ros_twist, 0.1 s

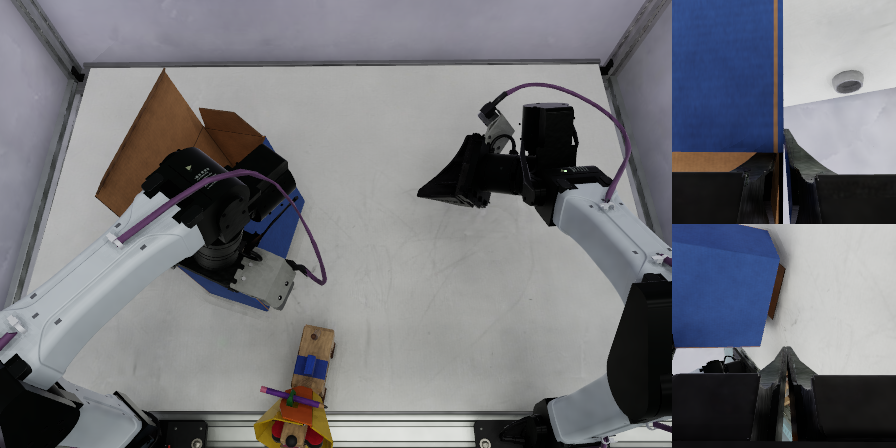R 367 -138 158, 40 77 -50, 8 -57 -82, 0. L 236 206 205, 9 24 -97, -93 38 1, 3. Camera -25 -3 869, 42 1 -91, 0 -100 -1

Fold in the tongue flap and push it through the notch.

right_twist: {linear: {x: 0.031, y: -0.074, z: -0.082}, angular: {x: 0.14, y: 0.24, z: -0.21}}
right_gripper: {position: 0.000}
left_twist: {linear: {x: 0.028, y: 0.005, z: -0.009}, angular: {x: -0.34, y: 0.06, z: 0.08}}
left_gripper: {position: 0.000}
